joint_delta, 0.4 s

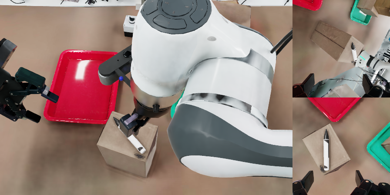R joints 68 -3 0 -116 -4 120 28, 228 -6 338, 9 8 -99, 65 -76 0, 80. L joints -28 -33 8 -159 -55 116 -1, 266 241 309, -22 -75 -62, 27 -66 70, 88. Camera -8 -3 860, 49 0 -87, 0 -100 0

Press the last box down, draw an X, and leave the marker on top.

R499488500496500492498508 L500500500500500500500501
